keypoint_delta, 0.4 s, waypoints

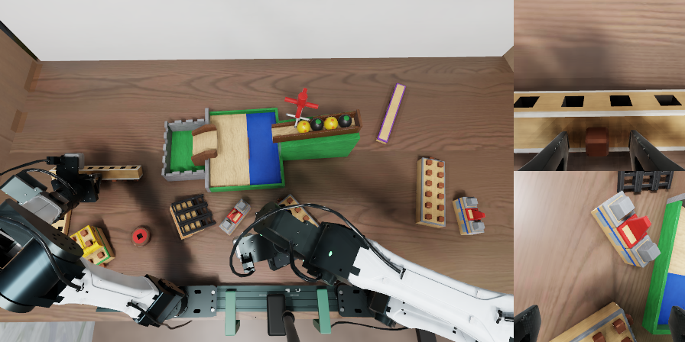R 6 662 91, -43 87 24, -24 -37 90, 77. L -483 762 262, -1 72 69, 100 0 1, 39. Camera 806, -2 94 34, 100 2 0

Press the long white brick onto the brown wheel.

R500500501502502494498500502 L500499501461501498539501498
